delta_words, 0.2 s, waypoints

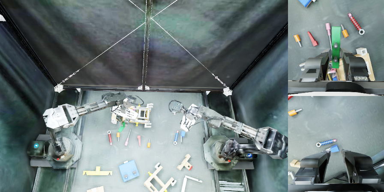R 254 1053 350, -17 98 11, 51 -1 86, 22. L -85 1100 353, -2 95 -30, -92 10 39, 18. Camera 1236, 3 90 44, 100 -3 0

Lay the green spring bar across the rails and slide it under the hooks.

R right 1 up 1 away 1 tipaway 0 open 1 L left 10 down 10 away 30 tipaway 2 ccw 2 tipleft 1 close 15
